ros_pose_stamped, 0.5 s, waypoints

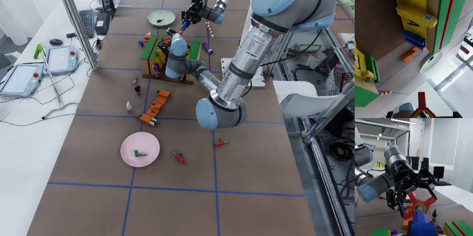R 378 -118 275, 40 90 -15, 92 -40 4, 26. L 423 -23 254, 6 -90 -42, 77 -23 59, 83. Camera 377 1112 1026, 3 -58 -82, -100 -4 0
right_pose: {position: {x: 0.3779, y: -0.1184, z: 0.2751}, orientation: {x: -0.628, y: -0.426, z: -0.552, w: 0.345}}
right_gripper: {position: 0.0264}
left_pose: {position: {x: 0.4231, y: -0.0232, z: 0.2543}, orientation: {x: 0.757, y: 0.374, z: -0.208, w: 0.494}}
left_gripper: {position: 0.0834}

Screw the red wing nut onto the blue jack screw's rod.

right_pose: {position: {x: 0.3809, y: -0.1130, z: 0.2739}, orientation: {x: -0.629, y: -0.426, z: -0.552, w: 0.344}}
right_gripper: {position: 0.0000}
left_pose: {position: {x: 0.4231, y: -0.0231, z: 0.2546}, orientation: {x: 0.757, y: 0.374, z: -0.208, w: 0.494}}
left_gripper: {position: 0.0438}
